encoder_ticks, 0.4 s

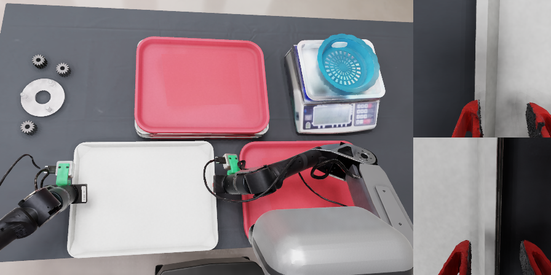R joints 12 166 -56 -40 -88 111, 286 38 70, 11 26 -96, -2 -96 -27, 24. L joints -10 92 -53 36 53 -50, 298 472 68, 28 -2 -96, -2 -100 1, 24. Camera 183 206 1010, 27 -14 -95, -7 -99 13
2188,3941,1416,1595,1049,3307,24,1940,3095,1446,2456,2650,1478,24

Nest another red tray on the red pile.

2226,3916,1400,1627,1073,3284,25,1904,3135,1419,2420,2663,1484,25
